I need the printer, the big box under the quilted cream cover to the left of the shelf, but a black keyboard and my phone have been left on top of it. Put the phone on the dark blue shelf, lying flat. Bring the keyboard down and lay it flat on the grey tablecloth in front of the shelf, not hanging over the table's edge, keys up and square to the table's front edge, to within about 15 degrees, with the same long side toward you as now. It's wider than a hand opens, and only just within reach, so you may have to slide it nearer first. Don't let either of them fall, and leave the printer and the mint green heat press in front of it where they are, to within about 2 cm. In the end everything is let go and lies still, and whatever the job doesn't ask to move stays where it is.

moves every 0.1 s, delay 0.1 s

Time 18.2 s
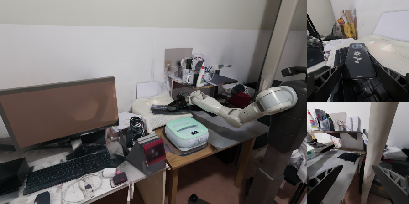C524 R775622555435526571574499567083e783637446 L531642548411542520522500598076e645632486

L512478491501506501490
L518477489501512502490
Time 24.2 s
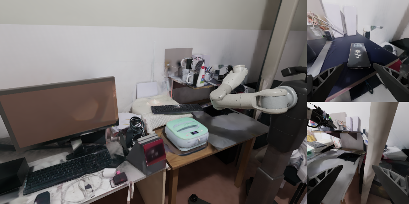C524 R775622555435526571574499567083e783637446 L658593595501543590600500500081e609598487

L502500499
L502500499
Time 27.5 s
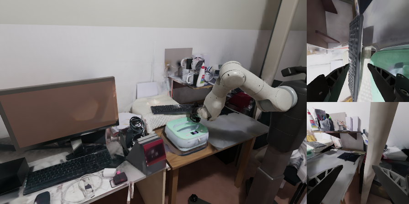C524 R775622555435526571574499567083e783637446 L571642529479542588511591459050e596546438

L458504497498506501500
L471501498499503501500
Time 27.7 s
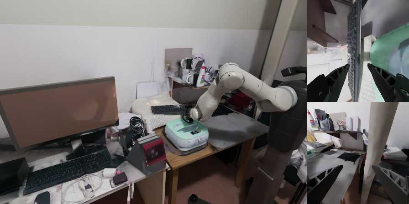C524 R775622555435526571574499567083e783637446 L559643528484544588508590457050e594548438

L487500500
L495501500
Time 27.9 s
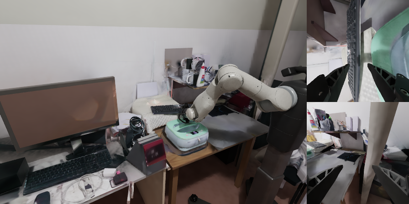C524 R775622555435526571574499567083e783637446 L556643528485544589508590457050e594549438

hold
hold
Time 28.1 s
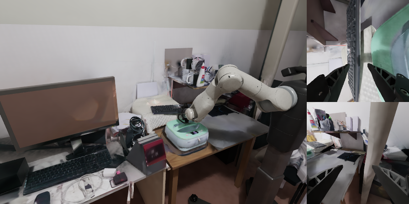C524 R775622555435526571574499567083e783637446 L556643528485544589508590457050e594550438

hold
L499503507
L497505514
L496506519
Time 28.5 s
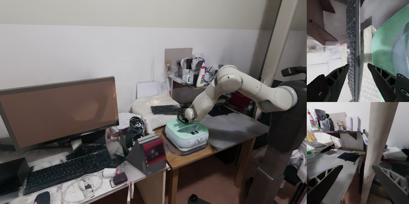C524 R775622555435526571574499567083e783637446 L556644530485544589508590457050e593551439

L495506521
L495505520
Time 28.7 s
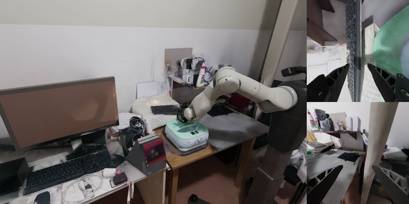C524 R775622555435526571574499567083e783637446 L555646535485544589508590457050e592554441

L496503517
L496502514
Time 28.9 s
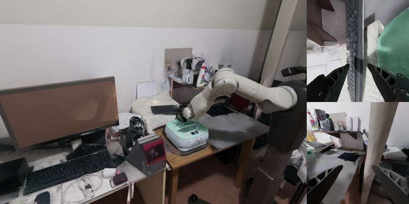C524 R775622555435526571574499567083e783637446 L554646538485544589508590457050e591556442

L497502513
L498501507
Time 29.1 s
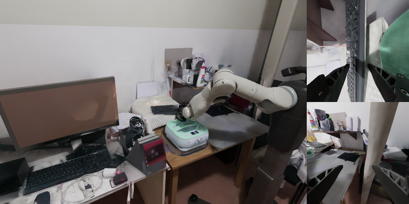C524 R775622555435526571574499567083e783637446 L554647540485544589508590457050e591557443

L499500502
hold
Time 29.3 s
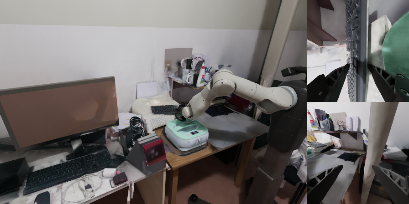C524 R775622555435526571574499567083e783637446 L554647542485544589508590457050e591557444

hold
L499498500500500500460
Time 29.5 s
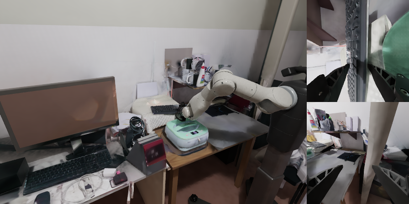C524 R775622555435526571574499567083e783637446 L554647542485544589508590457050e591557444

L499495501500500500460
L499488502500500500463
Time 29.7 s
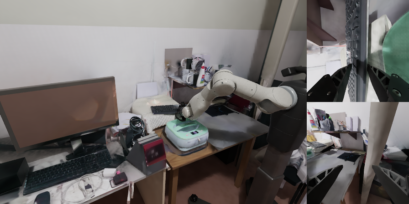C524 R775622555435526571574499567083e783637446 L553647541485544588508590457026e591556444

L500481503500500500475
L501474504501500500476
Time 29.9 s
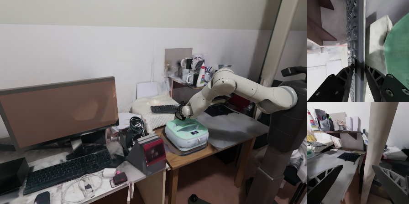C524 R775622555435526571574499567083e783637446 L553644542485544588508590456023e591555444

L501470504501500500478
L502469503500500500481
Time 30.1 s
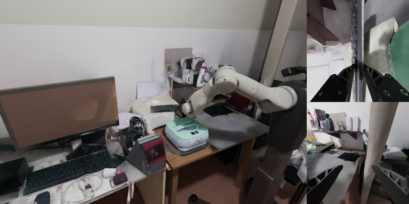C524 R775622555435526571574499567083e783637446 L553637543485544589508590457017e593551442

L503470502500500500484
L514478498500499500487
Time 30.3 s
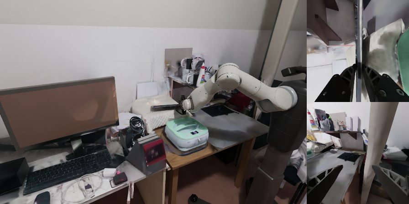C524 R775622555435526571574499567083e783637446 L553633543485544588508590456014e595548441

L522479499502498501487
L537489495501497500487
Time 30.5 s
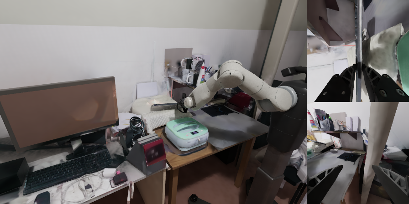C524 R775622555435526571574499567083e783637446 L556629542483545588508589456014e597544440

L546494492501496500490
L554498492501496499490e509488489
